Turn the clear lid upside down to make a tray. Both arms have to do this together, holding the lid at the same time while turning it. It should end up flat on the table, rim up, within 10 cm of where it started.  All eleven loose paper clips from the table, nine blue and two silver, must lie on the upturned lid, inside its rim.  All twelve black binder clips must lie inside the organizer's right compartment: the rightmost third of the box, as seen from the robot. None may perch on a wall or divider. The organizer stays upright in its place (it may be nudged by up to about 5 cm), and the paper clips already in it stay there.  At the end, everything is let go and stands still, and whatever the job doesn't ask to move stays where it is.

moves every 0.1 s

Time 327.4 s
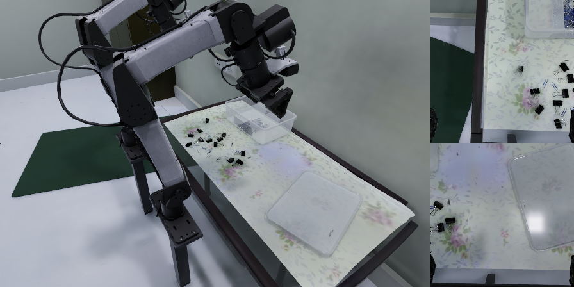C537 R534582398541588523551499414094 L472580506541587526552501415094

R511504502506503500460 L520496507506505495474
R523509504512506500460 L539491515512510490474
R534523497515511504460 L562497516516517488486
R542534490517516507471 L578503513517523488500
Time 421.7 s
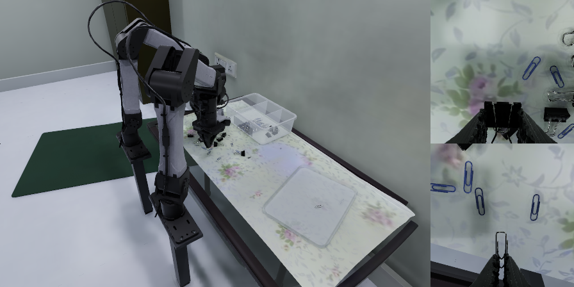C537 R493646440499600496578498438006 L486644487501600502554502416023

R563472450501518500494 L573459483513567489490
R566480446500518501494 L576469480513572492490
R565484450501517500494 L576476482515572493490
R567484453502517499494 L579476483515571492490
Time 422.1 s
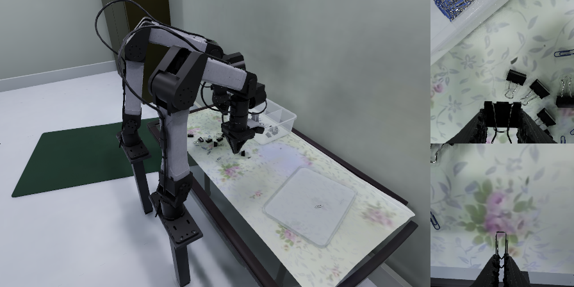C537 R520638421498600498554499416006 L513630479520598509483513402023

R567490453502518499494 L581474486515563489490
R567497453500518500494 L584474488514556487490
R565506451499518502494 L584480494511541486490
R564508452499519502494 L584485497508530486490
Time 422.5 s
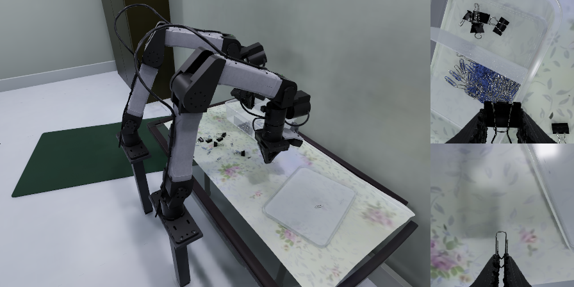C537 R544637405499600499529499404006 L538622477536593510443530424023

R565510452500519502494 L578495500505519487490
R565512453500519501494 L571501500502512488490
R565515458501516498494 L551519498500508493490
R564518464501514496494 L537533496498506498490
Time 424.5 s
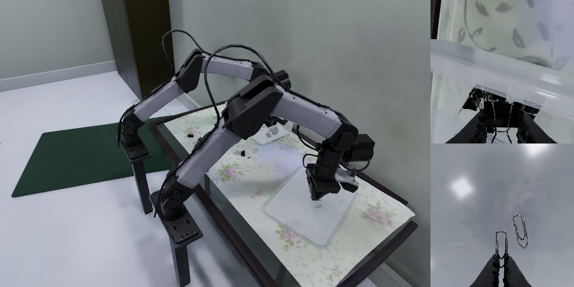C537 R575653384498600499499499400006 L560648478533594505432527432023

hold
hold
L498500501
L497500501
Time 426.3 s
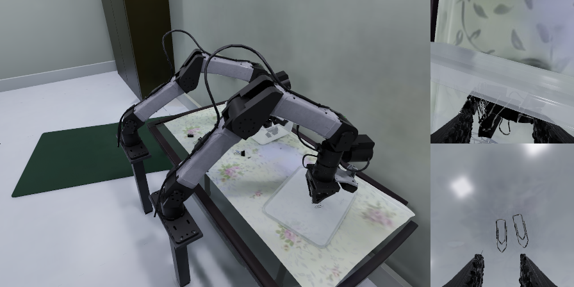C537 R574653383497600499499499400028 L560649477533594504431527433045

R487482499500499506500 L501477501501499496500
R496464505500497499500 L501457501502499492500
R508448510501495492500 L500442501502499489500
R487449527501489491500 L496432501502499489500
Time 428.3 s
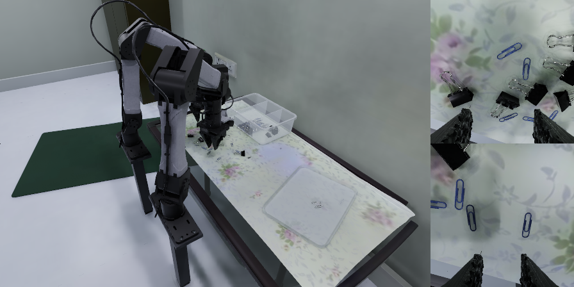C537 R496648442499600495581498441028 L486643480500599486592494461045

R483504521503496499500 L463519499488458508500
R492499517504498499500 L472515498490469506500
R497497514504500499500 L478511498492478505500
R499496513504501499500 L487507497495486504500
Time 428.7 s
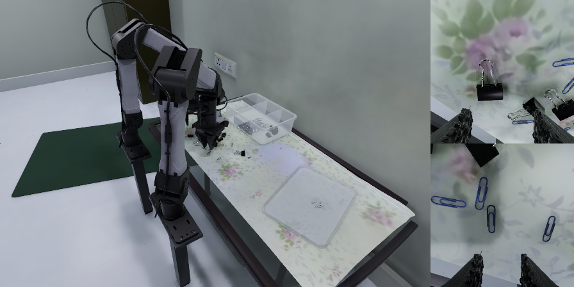C537 R493650443499600495583498444028 L477647481500598478599498490045

R500496512504501499500 L492505496496492503500
R499496512504501499500 L495503496497495502500
R499496512504501499500 L495503496497496502500
R500495511504500499500 L494503496497497502500
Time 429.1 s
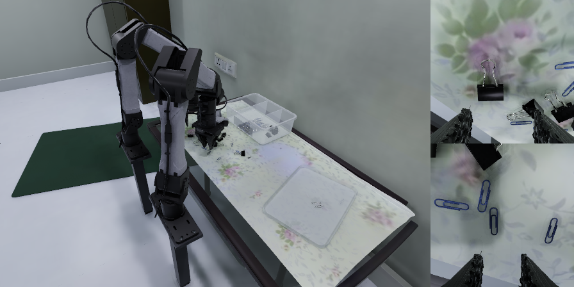C537 R493650444499600496582498443028 L477647481501597477600497494045

R501496509503500499500 L494504496497497503500
R501497506 L495503497498498503500
R500498503 L496502498
L496502498
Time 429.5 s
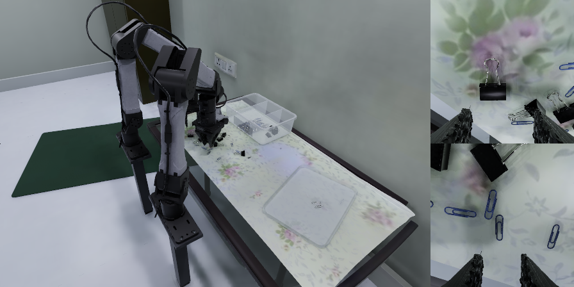C537 R493649446500600498582499443028 L476647481501597476600498496045

L496502498
L497501498
L497501498
L497501498
L497501498
L497501499
L498501499
L498501499
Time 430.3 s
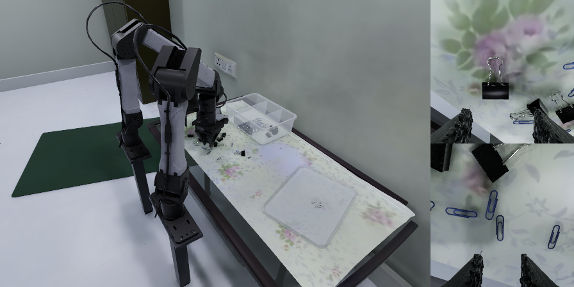C537 R493649447500600498582499443028 L476647480500597476600499496045

hold
hold
hold
hold
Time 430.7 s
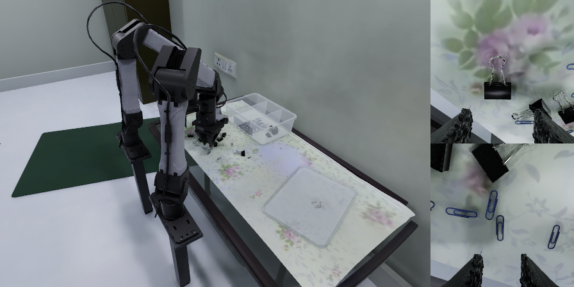C537 R493649447500600499582499443028 L475648480499597475600500496045

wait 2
R501509503502500500500 L502509500501503498500
R501518507503500499500 L503517500502505496500
R501525505 L502524498502505497500
R499530498500500500500 L504525498502505496500
R497527493498500501500 L506520499502504496500
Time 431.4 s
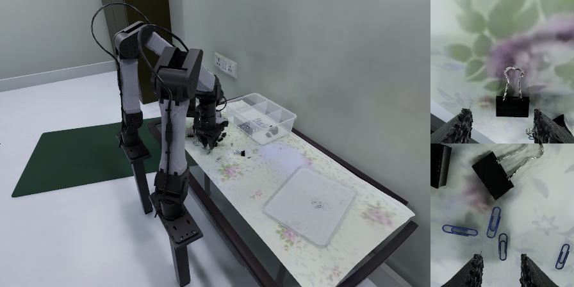C537 R493654448501600500582499443028 L472654478496596473600503495045

R497522492498501501500 L506515499502504496500
R498515494 L508509501502503496500
R498511494 L509505502502503496500
R498508495 L509503502502503496500
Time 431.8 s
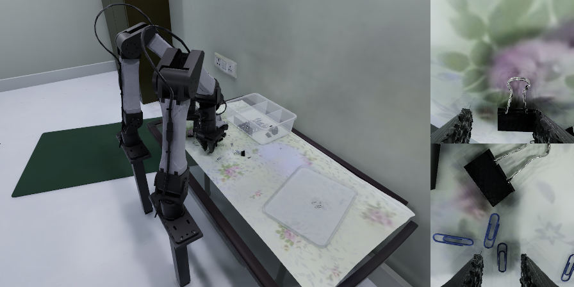C537 R493657448501600500582499443028 L472657478495596473600503494045

R498508494 L508502502502503496500
R497508493 L508502502502503496500
R497508493 L508502502502503496500
R498506494 L507502502502502496500
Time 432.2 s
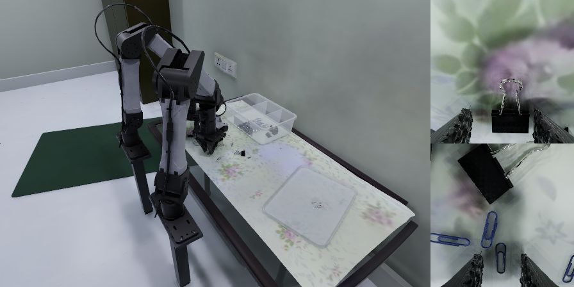C537 R493658447501600499582499443028 L473657478496596474600502493045

R499504497 L504501502502502498500
L502501501
hold
hold
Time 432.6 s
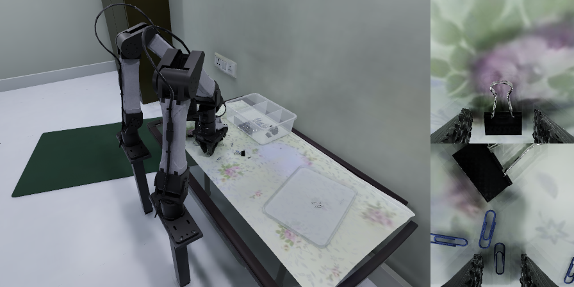C537 R493659447501600499582499443028 L474657478498597475600500491045

R499501499500500500471 L499500501500500500460
R499501499500500500471 L499500501500500500460
R500501498499500500489 L499500501500500500475
R501501497499499500495 L498500501500499501477
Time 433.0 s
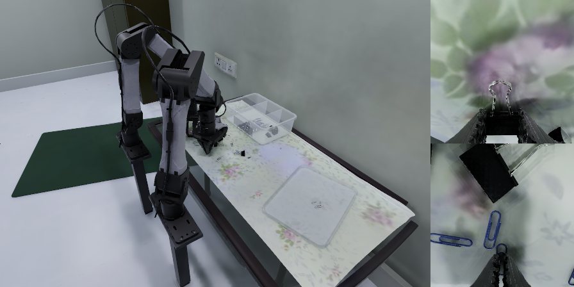C537 R492659447499600500582500443005 L474657478499597475600499491024

R501501498499499500495 L498500501500499501477
R500501498499499500495 L498500501500499501477
R500501498
R501501498
R501501498
R500501498
R497491487494500501495 L489489494498499505490
R494482476489500503495 L479478489495499510490
R497462483493498502495 L492460496499492506490
R502443494498497500495 L513444506505485499490
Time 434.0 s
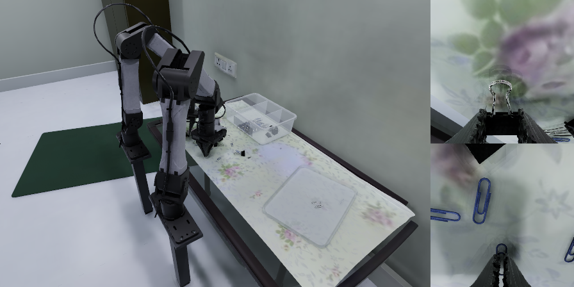C537 R491657443497600492582498443005 L471653476493596472600505494024

R527437492504504498495 L546439509511480492490
R548440478506511497495 L564445505514478491490
R564455455503518498495 L572456497513477493490
R569465446501520499495 L574465495513474494490
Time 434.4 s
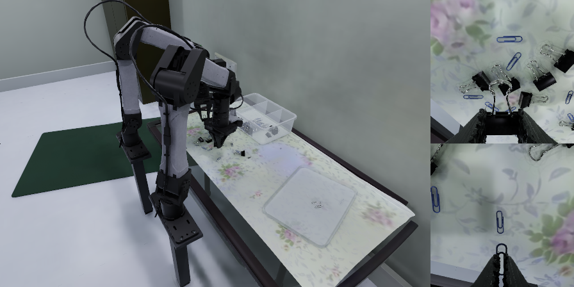C537 R506644436497600497572500430005 L493636477509598485599492509024

R567472447501520498495 L573471497512473495490
R567474449501519498495 L574472498513473494490
R569475452502519497495 L579470498512476492490
R571479452502520496495 L582470498512478490490
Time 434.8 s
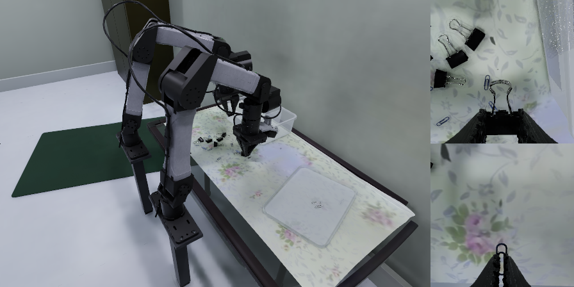C537 R529639419498600499549500413005 L519628474519598499595482527024

R569489449500520498495 L583474500509483488490
R566497447499521500495 L581478502507487487490
R566500448499520500495 L573487507505491488490
R568500450499520499495 L566493510504493488490
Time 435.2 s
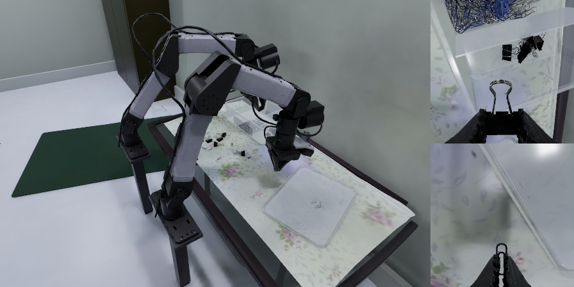C537 R551642402497600500524501403006 L546623474533594507588467535024

R567503456500517496495 L547511509503495494490
R565506460500515494495 L534524507502497498490
R544514471500510496495 L516538504501498505490
R530520480499507497495 L506544502501498508490
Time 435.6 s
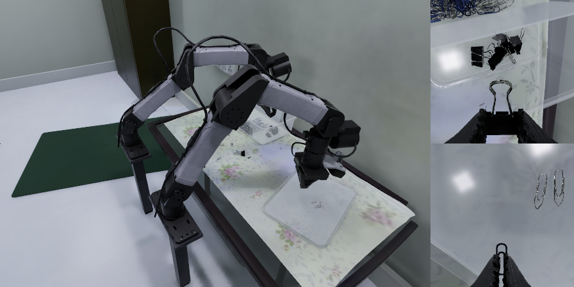C537 R567648390498600500507501400005 L556633475532595508587468536024

R514518490499503499495 L501542502501498509490
R509514494 L501538502501498507490
R506506496 L504527502501498504490
R505502496 L505520502501498502490
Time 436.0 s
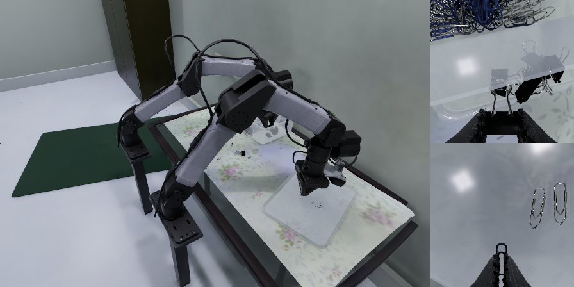C537 R568654389497600500506500400005 L555646475522597507590478537024

R506498496 L506508502
R507497496 L506501502
R505497496 L506496502502499498490
R505497496 L506496502502499498490
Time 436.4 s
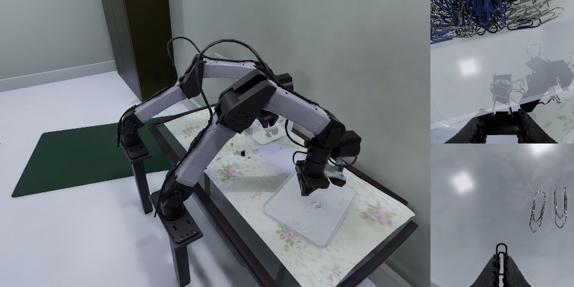C537 R569654389498600500506500400005 L555648475521598507590478537024

R504497496 L505497502
R504497496 L504499502
R504497496 L502500502
R503497497
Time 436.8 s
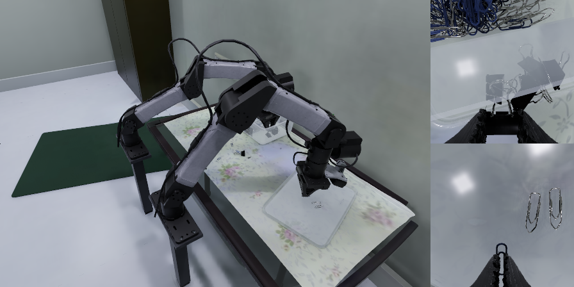C537 R569654388498600500506500400005 L556648476522597508590477537024

R503497498
R503497500
R503497500
R503497500
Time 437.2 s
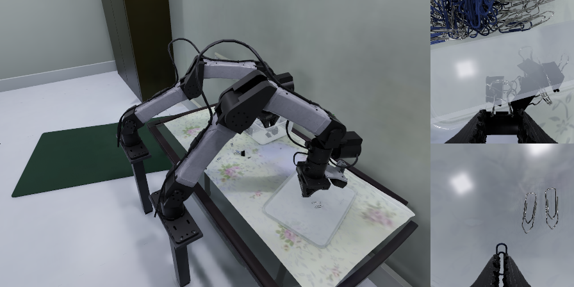C537 R569654387498600500505500400005 L556648476522597509590477538024

R503497501
R502497501
R501498501
hold
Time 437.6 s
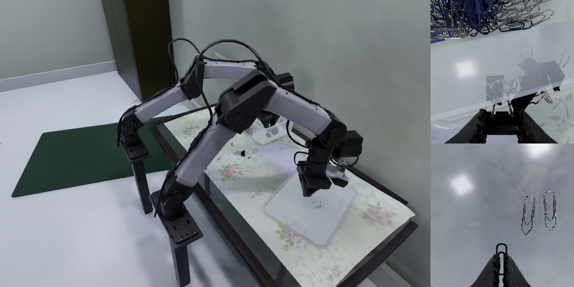C537 R570653388499600500505500400005 L556648476522597509590477538024

hold
R494489500500500503514 L502499500500500499522
R489480499499500506513 L503498500500500498522
R491471499499500505510 L503489500500500497520
R491468499500500504500 L503481500500500495500
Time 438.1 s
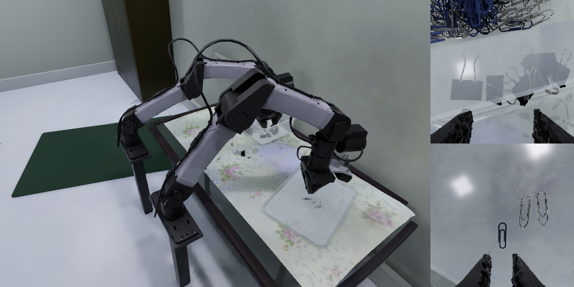C537 R571649388500600500505500400017 L556648476522597509590477538045

R492473499500500503500 L502461500500500491500
R493477499500500502500 L501441500501500488500
R492483499 L502419500501500484500
R491488499 L505403501502500480500
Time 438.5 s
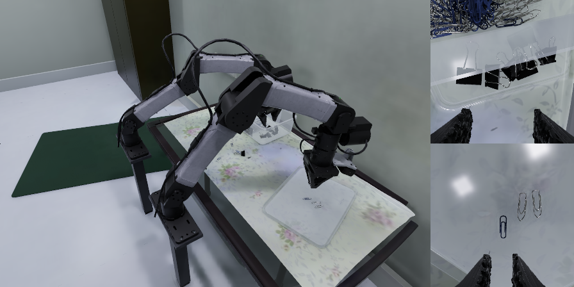C537 R572643388500600500506500400017 L555638476527596509588472537045

R491491499 L490411498503506484500
R492492499 L475424495505513489500
R492491499 L456458486510530498500
R493491499 L449485478514545504500
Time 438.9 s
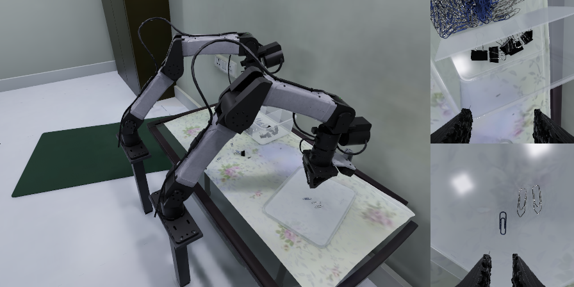C537 R571643388498600500506500400017 L544621474531595509592468524045

R494492499 L461509471518560504500
R496492499 L478519467519569501500
R498494500 L491522468519575497500
R499497500 L496520468518578495500
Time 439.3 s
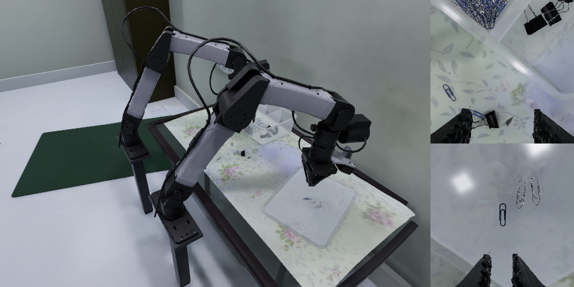C537 R570641388498600500506500400017 L532632465522597507593481468045

L498515469516576494500
L499513468514575493500
R500502500 L499511469511568493500
L498511471509561494500
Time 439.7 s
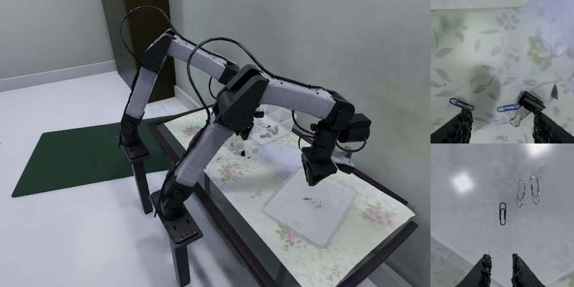C537 R570640388498600500506500400017 L526645454519598504544495410045

L500506475506550494500
L502503477504542494500
L503499482502531493500
L503498485500523494500
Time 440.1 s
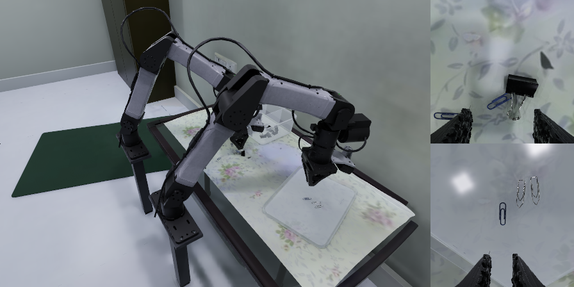C537 R570640388498600500506500400017 L523650449519598503507502400045

L503495489499515494500
L506491492497509494500
L506490494497506494500
L506490494496504494500
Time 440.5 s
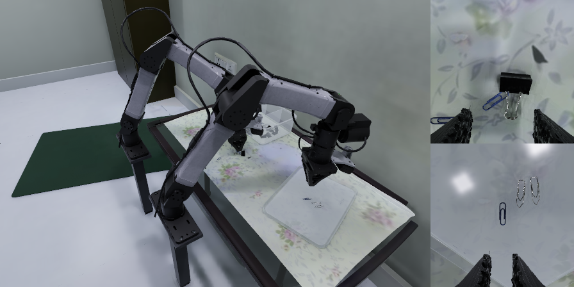C537 R570640388498600500506500400017 L523651448519598503500503400045

L506490494496504494500
L506490494496504494500
L505490495497503494500
L504490497497502495500
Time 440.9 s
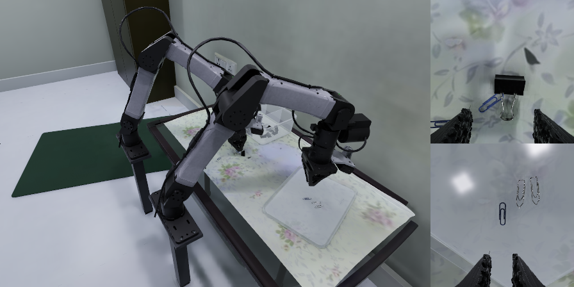C537 R570640388498600500505500400017 L524650447522598500497501400045

L504493498498501497500
L502497499
hold
hold
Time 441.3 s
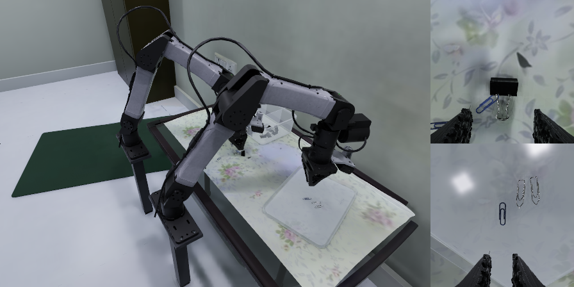C537 R570640388498600500505500400017 L524648446524597498496499400045

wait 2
L507507499500499499500
L514513498500499498500
L514521498
L511528499501499501500
L506529500501499503500
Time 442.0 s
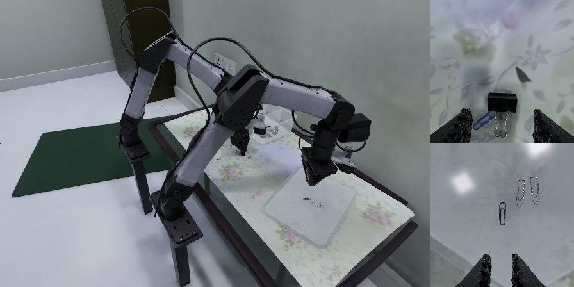C537 R570640388498600500505500400017 L527651446526596498496499400045

L503527501501499504500
L502519501
L502515501
L502512501
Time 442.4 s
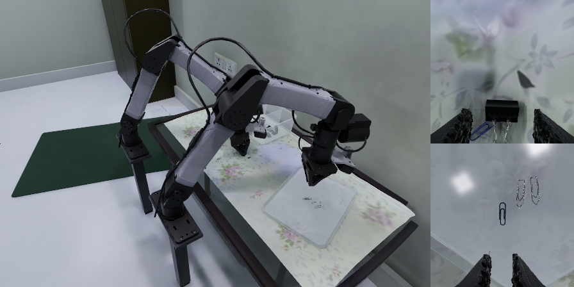C537 R570640388498600500505500400017 L527654446525597498496499400045

L501512501
L501512501
L501512501
L501510501
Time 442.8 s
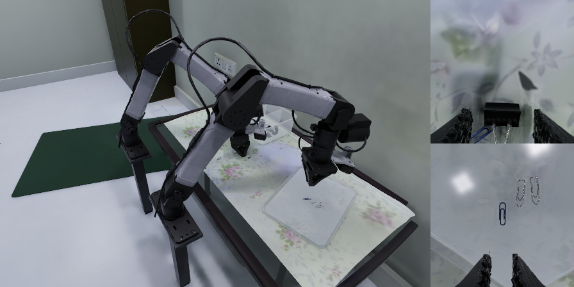C537 R570640388498600500505500400017 L527656446523597498496499400045

L502505501
L503499501
L502499501
hold
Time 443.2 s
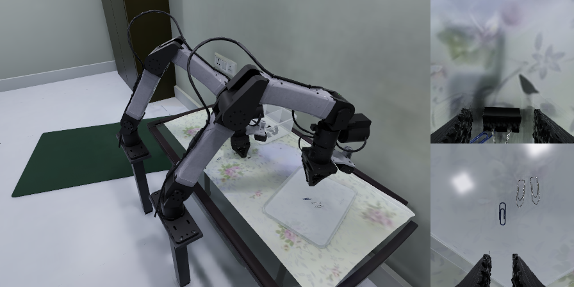C537 R570640388498600500505500400017 L527657445523597498496499400045

L500500501500499500460
L500500501500499500460
L500500500500499500475
L500500500500499500477
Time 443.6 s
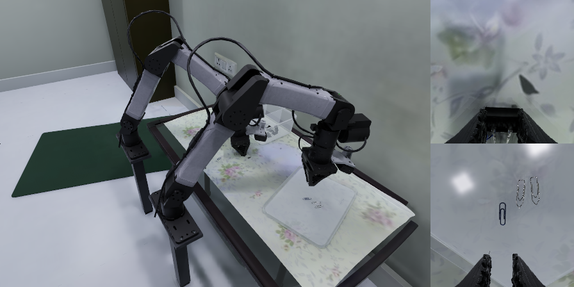C537 R570640388498600500505500400017 L527657445523597498496499400023

L500500500500500500477
L500500501500500500477
L491493502501501504490
L482487503502501508490
L486468505505510506490
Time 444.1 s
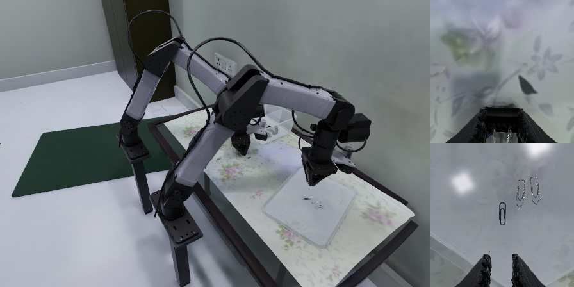C537 R570640388498600500505500400017 L528655446522598499496499400023

L492451507507518503490
L507435522512530496490
L518425536515538491490
L529421551520544486490
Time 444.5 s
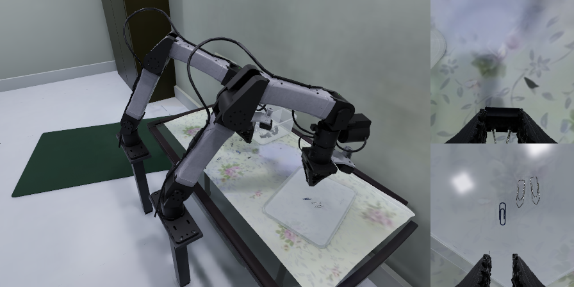C537 R570640388498600500505500400017 L534640450528596501472509404023

L536424560523548483490
L533442566524543484490
L530457567523537487490
L539475553518526488490
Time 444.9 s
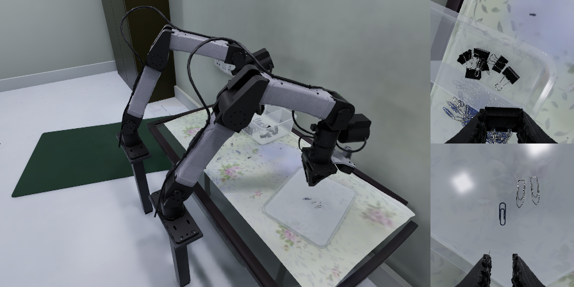C537 R570640388498600500505500400017 L545624473544589508446534423023

L554484538513519488490
L562499519508513489490
L560509507505510491490
L542521501502507496490
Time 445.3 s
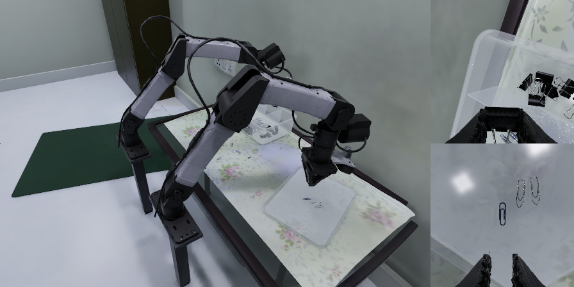C537 R570640388498600500505500400017 L562623482553584512444546431023

L528528499500506500490
L513537496499505504490
L505543495498505507490
L500544494498504508490
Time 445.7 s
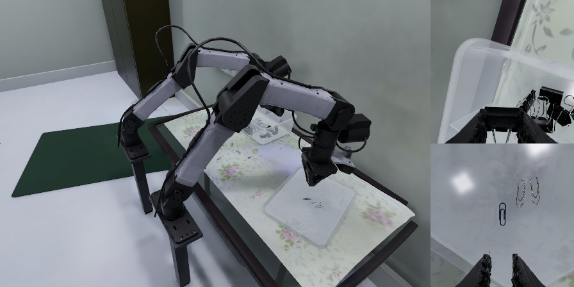C537 R570640388498600500505500400017 L568635483551585512441544432023

L500541494497504507490
L500531494498504505490
L501522495498504503490
L502510495498504501490
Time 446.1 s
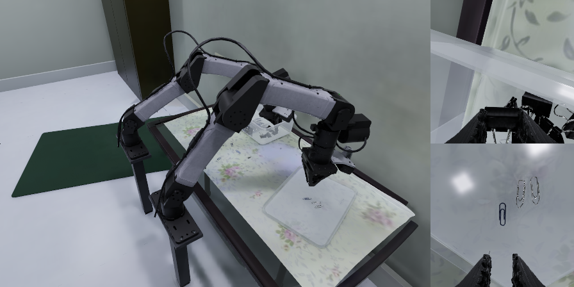C537 R570640388498600500505500400017 L567648483543589511438538432023

L503503495498504500490
L504499495498504499490
L502500495498504499490
L500502495498504500490
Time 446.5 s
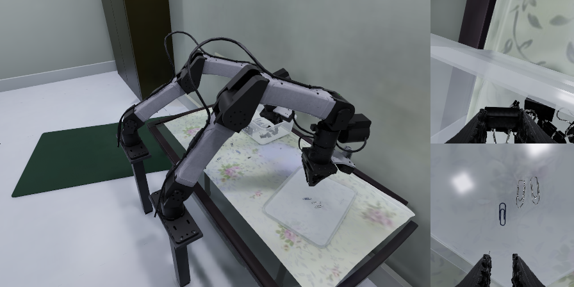C537 R570640388498600500505500400017 L568647483544589510438539432023

L500503495499504501490
L500503495499503501490
L500503497
L499502498
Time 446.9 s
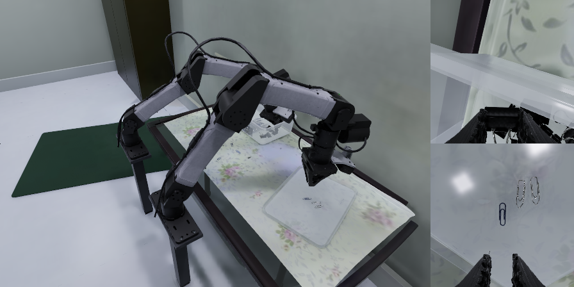C537 R570640388498600500505500400017 L568648482544589508436538433023

hold
hold
hold
L500498500500499500517
L501498500500500499517
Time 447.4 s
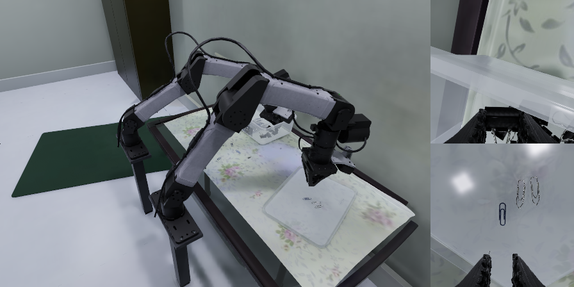C537 R570640388498600500505500400017 L568648482544589508435538434024

L501489500500500498515
L501482500501499496500
L500463500501499493500
L500445500502499490500
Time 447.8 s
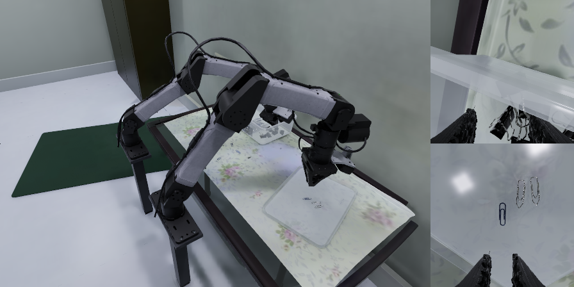C537 R570640388498600500505500400017 L568648482544589508435538434039

L499424500502499487500
L500408501503500484500
L483413498502500488500
L466425494501500494500
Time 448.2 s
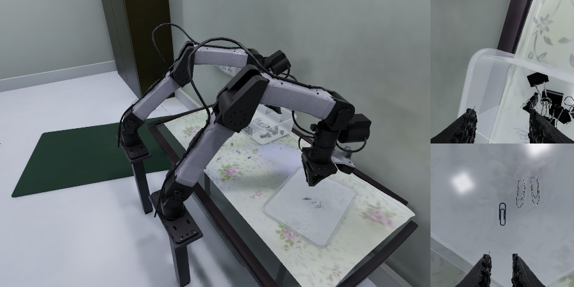C537 R570640388498600500505500400017 L567627482555583509440546434039

L441456489500501505500
L426481486499502512500
L417508483498503518500
L416521481498504520500
